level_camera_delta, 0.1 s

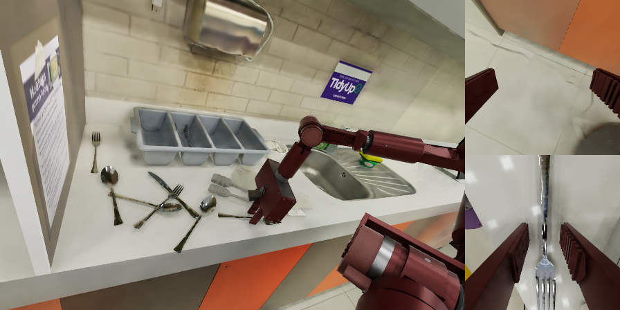R 213 471 464, -13 99 -1, -8 0 100, 29. L -492 929 -123, -38 85 37, 70 0 72, 92. Base. Head -49 40. Camera 491, 16 51 84, 95 -30 0

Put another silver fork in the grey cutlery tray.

R500506500500500500499 L500500500 B500500500 E500500
